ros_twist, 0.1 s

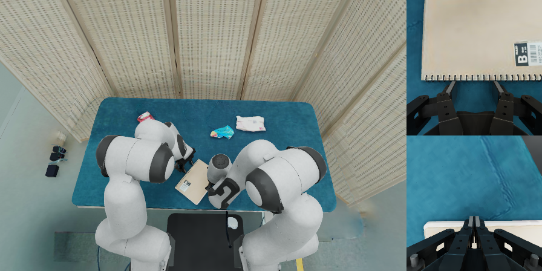R 305 -35 29, 3 5 -100, -81 59 1, 1. L 406 104 19, -20 -29 -94, -81 58 0, 50. Camera -86 15 1228, 50 1 -87, 3 -100 1

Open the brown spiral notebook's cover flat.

right_twist: {linear: {x: 0.003, y: 0.000, z: -0.003}, angular: {x: 0.00, y: 0.00, z: 0.00}}
right_gripper: {position: 0.000}
left_twist: {linear: {x: 0.000, y: 0.000, z: 0.000}, angular: {x: 0.00, y: 0.00, z: 0.00}}
left_gripper: {position: 0.050}
